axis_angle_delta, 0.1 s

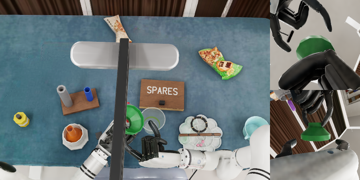R 274 -27 352, 83 56 1, -51 74 43, 98, tips -2 74 140, -10 162 144, -18 70 92, -34 75 80, -51 77 69. L 302 14 320, 14 -29 95, 87 -42 -25, 41, tips -1 94 123, 16 131 147, 20 69 88, 37 74 78, 53 77 69. Camera 7 -18 1209, 42 0 -91, 0 -100 0

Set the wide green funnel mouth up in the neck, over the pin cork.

right position: 1.1 0.7 -0.1; gripper: 10.4; thumb: 0.0 0.0 0.0; index: 0.0 0.0 0.0
left position: 0.0 0.0 0.0; rotation: -0.44 0.78 -0.44 0.1; gripper: 2.3; thumb: 0.0 0.0 0.0; index: 0.0 -0.1 0.0
